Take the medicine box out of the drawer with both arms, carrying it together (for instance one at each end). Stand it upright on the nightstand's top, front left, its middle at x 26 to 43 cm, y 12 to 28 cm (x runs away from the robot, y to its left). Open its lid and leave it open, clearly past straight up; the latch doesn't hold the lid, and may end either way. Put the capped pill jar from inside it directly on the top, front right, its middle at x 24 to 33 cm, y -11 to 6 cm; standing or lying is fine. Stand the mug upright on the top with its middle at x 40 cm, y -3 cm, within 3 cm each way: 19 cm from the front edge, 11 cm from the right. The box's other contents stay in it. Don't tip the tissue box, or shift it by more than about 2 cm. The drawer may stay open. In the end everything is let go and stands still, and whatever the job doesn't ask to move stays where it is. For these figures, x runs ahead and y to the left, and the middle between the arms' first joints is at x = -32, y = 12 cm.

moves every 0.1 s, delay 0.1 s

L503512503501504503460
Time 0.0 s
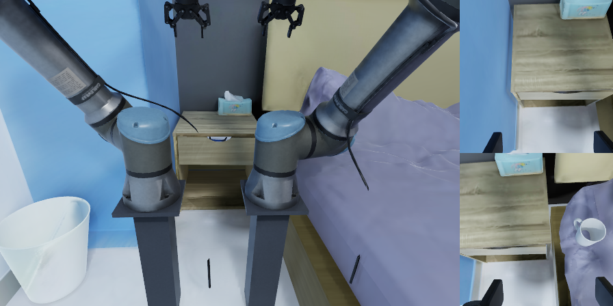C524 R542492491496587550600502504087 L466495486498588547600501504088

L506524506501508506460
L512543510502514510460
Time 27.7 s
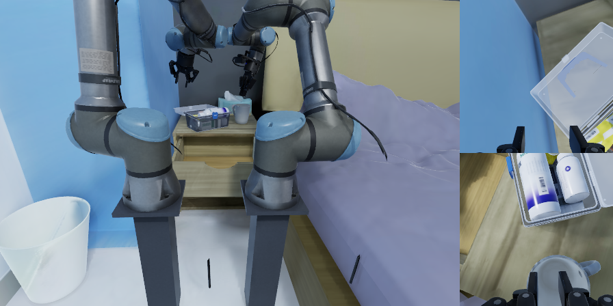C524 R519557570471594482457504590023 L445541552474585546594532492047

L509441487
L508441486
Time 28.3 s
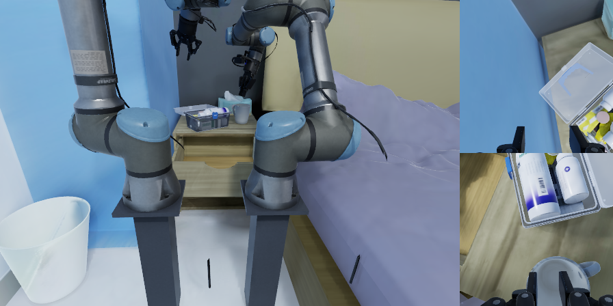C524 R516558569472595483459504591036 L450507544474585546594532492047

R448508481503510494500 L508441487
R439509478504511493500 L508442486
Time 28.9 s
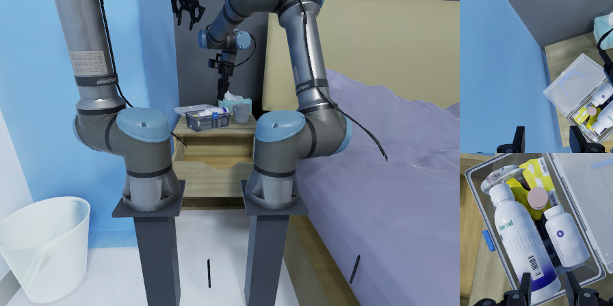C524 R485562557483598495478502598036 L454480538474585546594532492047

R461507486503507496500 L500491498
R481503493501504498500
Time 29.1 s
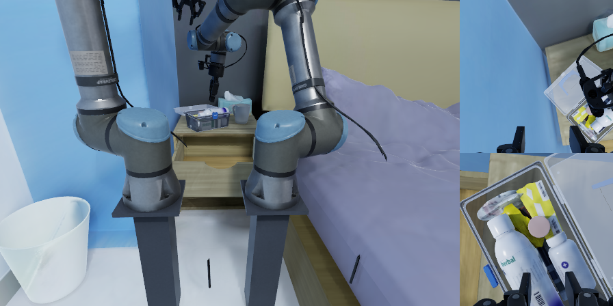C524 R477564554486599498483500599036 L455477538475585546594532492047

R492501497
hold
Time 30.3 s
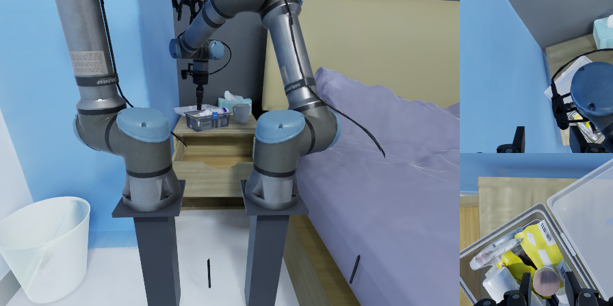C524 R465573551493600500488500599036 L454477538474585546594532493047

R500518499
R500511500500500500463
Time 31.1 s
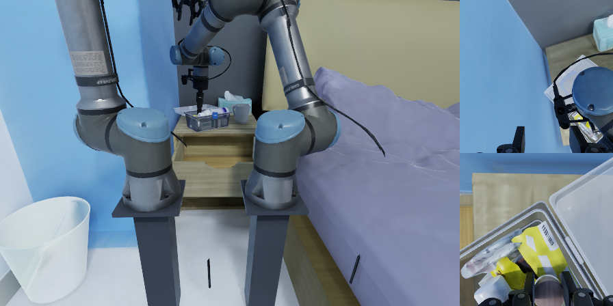C524 R464578551493600499489500599029 L454477538474585546594532493047

R500465501
R499466500
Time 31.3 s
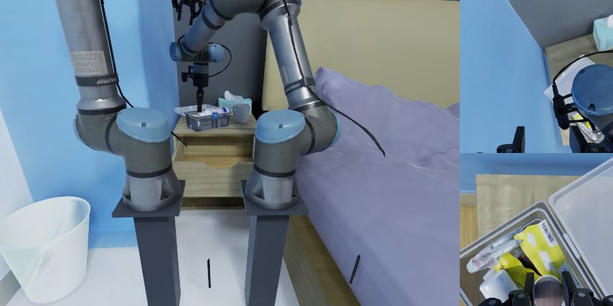C524 R465572551494600499489500599029 L454477538474585546594532493047

R499473500
R499485500
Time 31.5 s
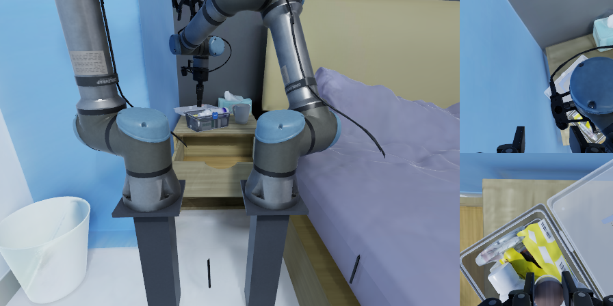C524 R465567551494600499489500599029 L454477538474585546594532493047

R499493500
hold
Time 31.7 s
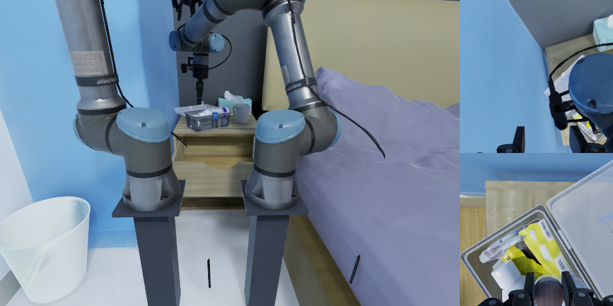C524 R465566551494600499489500599029 L454477538474585546594532493047

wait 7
R513499499
R525499497
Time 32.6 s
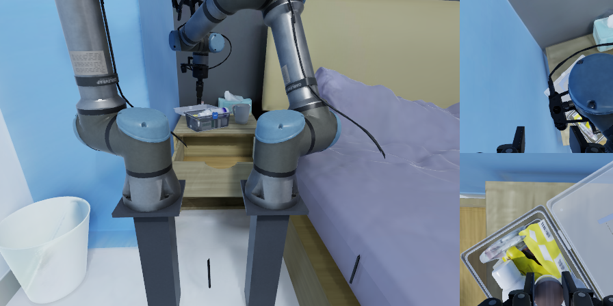C524 R465565550493600500489500599029 L454477538474585546594532493047

R546500494
R557500492
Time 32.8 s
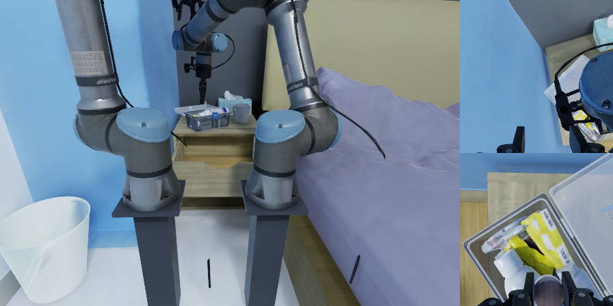C524 R470565550493600500489500599029 L454477538474585546594532493047

R566500491
R565499491
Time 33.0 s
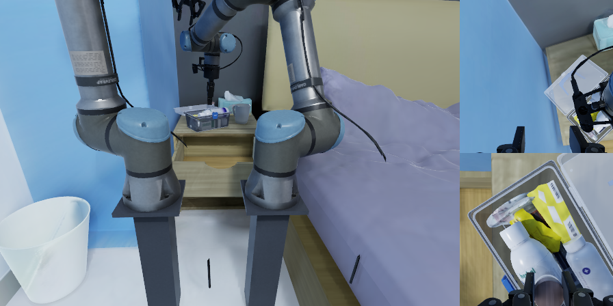C524 R484565548494600500489500599029 L454477538474585546594532493047

R565500491
R566500490
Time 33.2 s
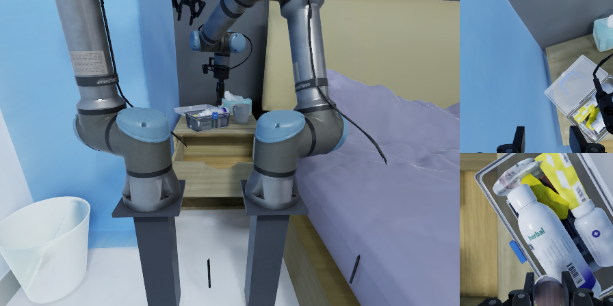C524 R493565546494600500489500599029 L454477538474585546594532493047

R565505490
R563510490
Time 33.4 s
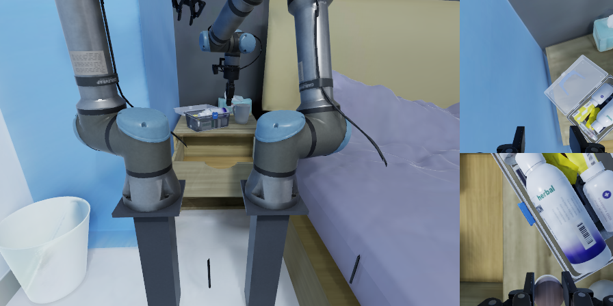C524 R508565544494600500489500599029 L454477538474585546594532493047

R545531493
R529548495
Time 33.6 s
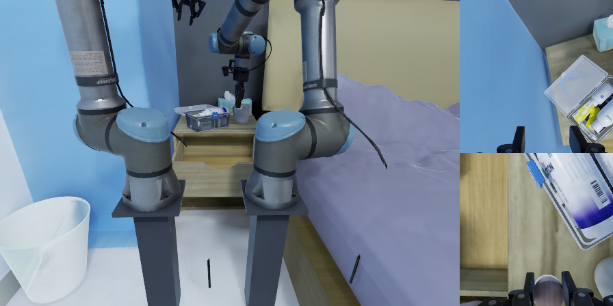C524 R515568543493600500489500599029 L454477538474585546594532493047

R509561498
R502561499
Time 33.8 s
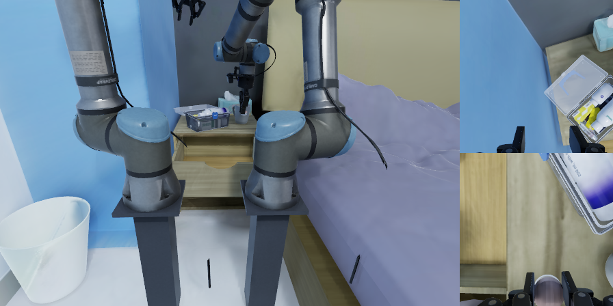C524 R520577542493600500489499599029 L454477538474585546594532493047

R498546500
R499533499
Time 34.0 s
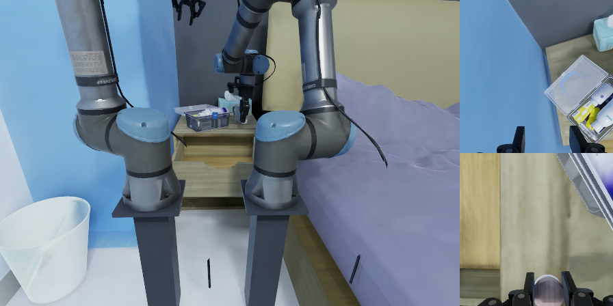C524 R520587542493600500489499599029 L454477538474585546594532493047

R500515499499500500516
R500508499499500500516
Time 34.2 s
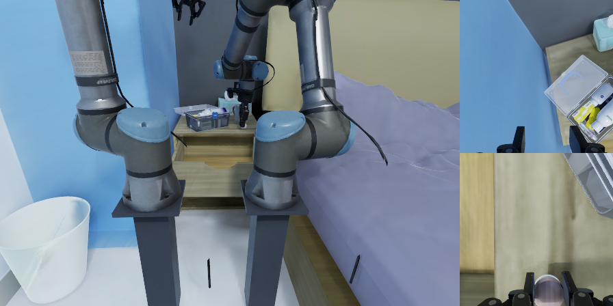C524 R520592542493600500489499599029 L454477538474585546594532493047

R500501500499500500516
R500501500500500500509
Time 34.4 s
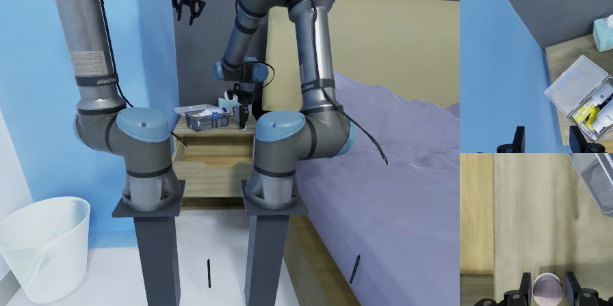C524 R520592542493600499489500599041 L454477538474585546594532493047

hold
hold
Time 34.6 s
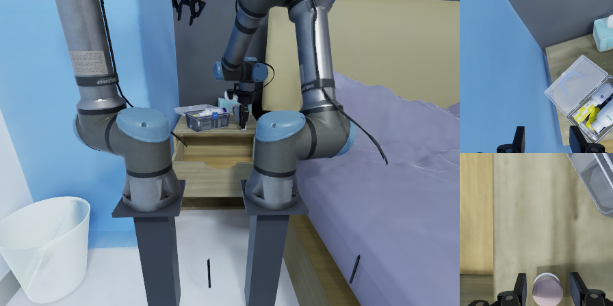C524 R520593542493600500489500599045 L454477538474585546594532493047

hold
hold
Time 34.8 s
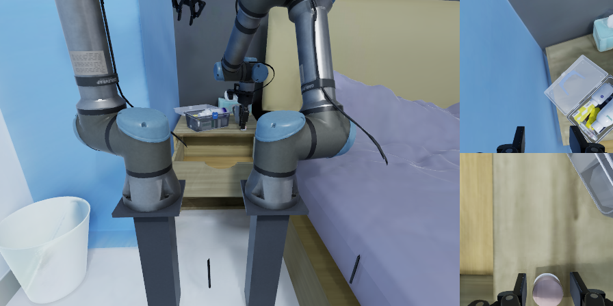C524 R520593542493600500489500599045 L454477538474585546594532493047

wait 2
R500490500
R501480500
R506463494
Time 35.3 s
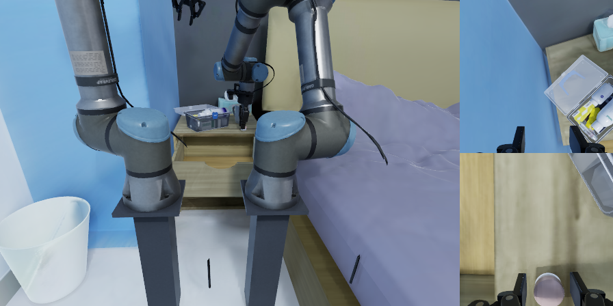C524 R520591542494600499489500599045 L454477538474585546594532493047

R511454488
R518451480
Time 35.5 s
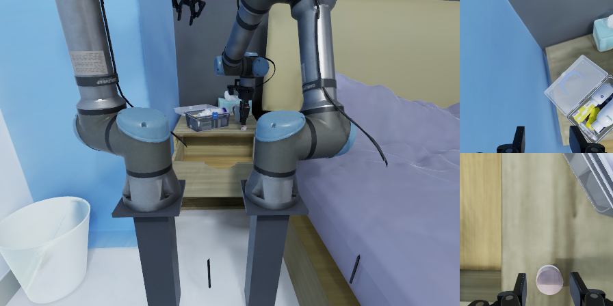C524 R521585541494600499489500599045 L454477538474585546594532493047

R522455475
R520465477
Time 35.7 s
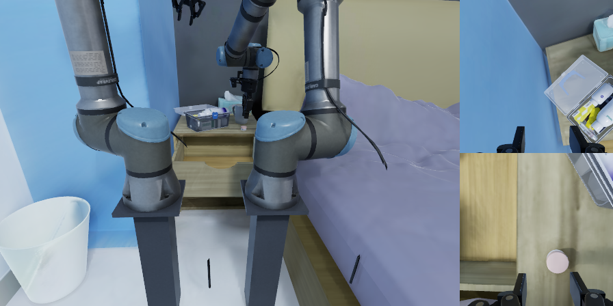C524 R524576537493600499489500599045 L454477538474585546594532493047

R516473482
R508487491
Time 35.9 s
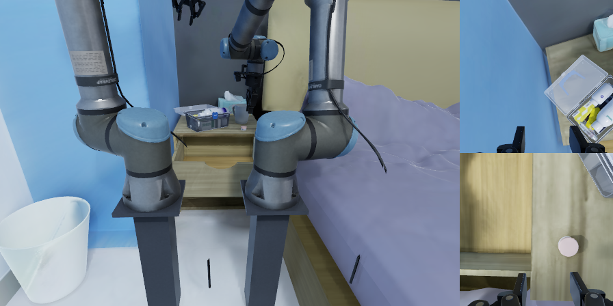C524 R528570533493600499489500599045 L454477538474585546594532493047

R504494496
hold
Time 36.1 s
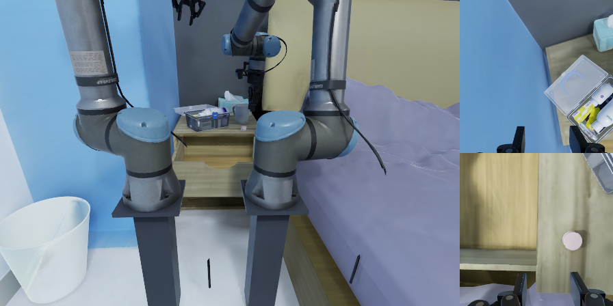C524 R529568531493600499489500599045 L454477538474585546594532493047

hold
hold
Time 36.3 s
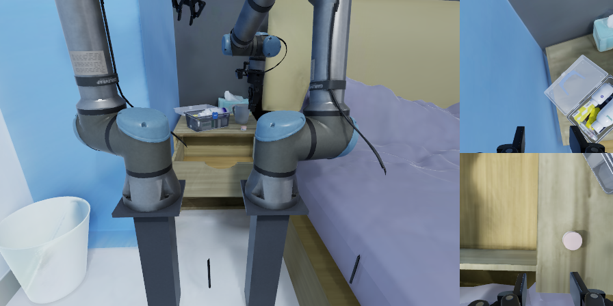C524 R529568531493600499489500599045 L454477538474585546594532493047

hold
hold
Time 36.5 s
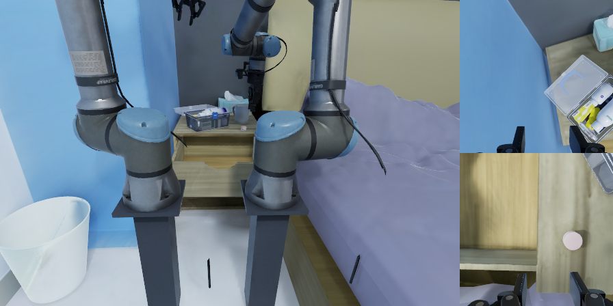C524 R529568531493600499489500599045 L454477538474585546594532493047

hold
hold
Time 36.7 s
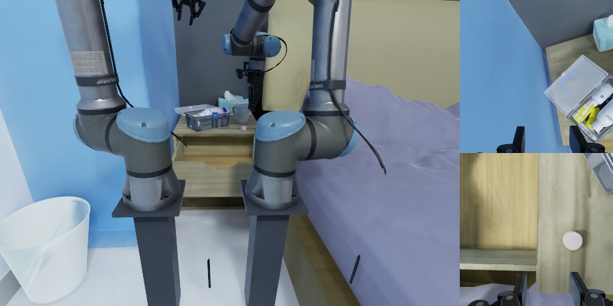C524 R529568531493600499489500599045 L454477538474585546594532493047

hold
hold
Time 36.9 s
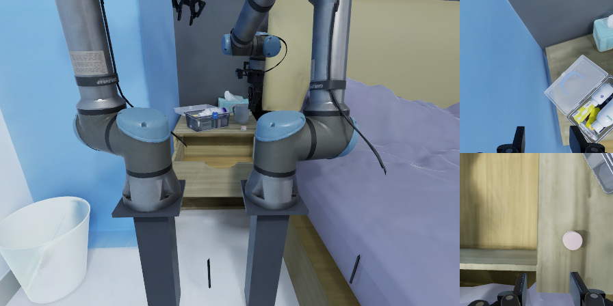C524 R529568531493600499489500599045 L454477538474585546594532493047

hold
hold
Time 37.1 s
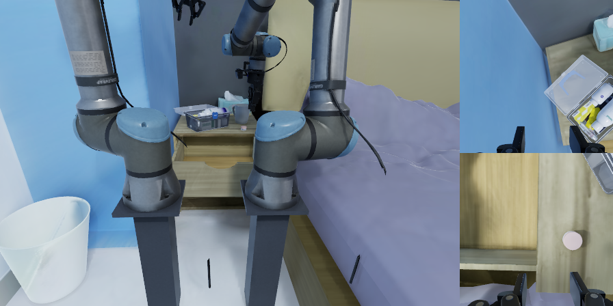C524 R529568531493600499489500599045 L454477538474585546594532493047

hold
hold
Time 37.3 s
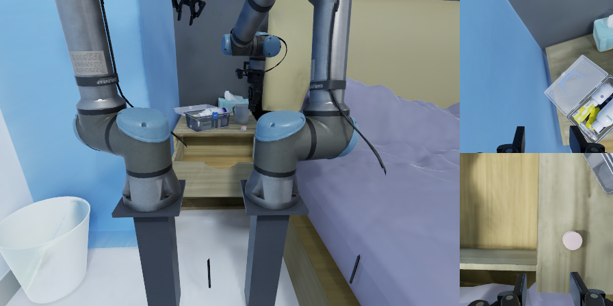C524 R529568531493600499489500599045 L454477538474585546594532493047

done
